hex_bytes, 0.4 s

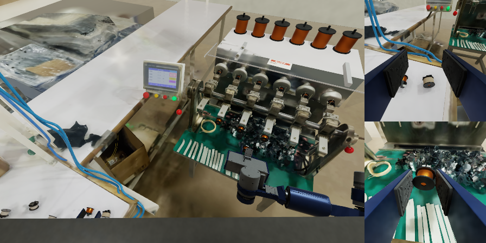R 276 695 414, 32 49 81, 93 1 -37, 31. L -316 632 135, 12 34 93, 99 0 -13, 47. Base. Camera 849, -1 76 65, 100 2 0

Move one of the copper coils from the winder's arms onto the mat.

656DA88AB77C7F4853CC1800800800800800800737800800800
